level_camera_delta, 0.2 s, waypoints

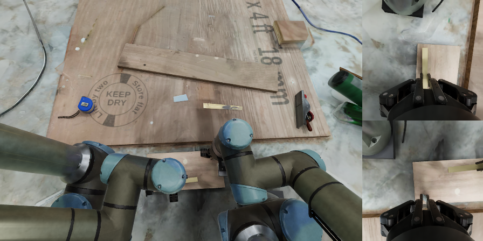R 141 722 127, 0 100 0, -100 0 0, 11. L -23 718 29, 0 100 0, -11 0 99, 15. Camera 750, 1 93 36, 100 -1 0

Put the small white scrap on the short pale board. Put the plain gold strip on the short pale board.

R500513499500500500491 L501518497500500500488
